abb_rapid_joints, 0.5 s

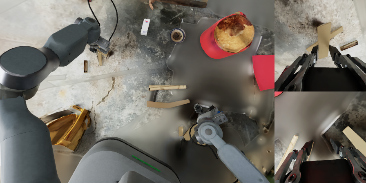R joints -20 52 -64 88 122 14 52, 423 -167 67, 36 -5 -93, -47 -87 -14, 62. L joints 3 -41 81 -45 -7 -1 45, 453 537 71, 1 13 -99, -100 3 0, 33. Camera 295 184 1011, 5 2 -100, 47 -88 0
T_ROB_R: MoveAbsJ [-20.4,51.5,-63.8,88.1,122.0,13.9,52.2], vmax, fine, tool0;
T_ROB_R: g_MoveTo 61.5;
T_ROB_L: MoveAbsJ [2.6,-40.9,80.8,-45.3,-7.2,-0.8,44.6], vmax, fine, tool0;
T_ROB_L: g_MoveTo 32.5;

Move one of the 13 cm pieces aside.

T_ROB_R: MoveAbsJ [-15.2,27.5,-79.9,101.3,98.7,-7.7,34.1], vmax, fine, tool0;
T_ROB_R: g_MoveTo 62.8;
T_ROB_L: g_MoveTo 0.0;
